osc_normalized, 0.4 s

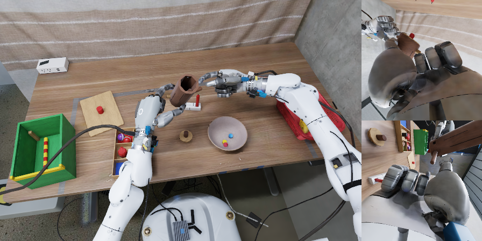R 578 -95 262, -34 94 3, -76 -29 59, 41, tips -52 -137 234, -50 -189 235, -20 -142 134, 1 -143 131, 21 -149 124. L 529 12 264, 49 -76 -43, 85 32 41, 57, tips -71 133 220, -72 204 221, -32 149 122, -11 150 120, 9 156 113. Camera 68 86 850, 53 -10 -84, -18 -98 0

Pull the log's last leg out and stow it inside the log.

[-0.052, 0.095, -0.030, 0.022, 0.016, -0.012, 0.16, 0.000, 0.000, 0.000, 0.000, 0.000, 0.000, 0.000, 0.000, 0.000, 0.000, 0.000, 0.000, 0.000, 0.000, 0.000, 0.000, 0.000, 0.000, 0.000, 0.000, 0.000, 0.71, 0.000, 0.000, 0.000, 0.000, 0.000, 0.000, 0.000, 0.000, 0.000, 0.000, 0.000, 0.000, 0.000, 0.000, 0.000]
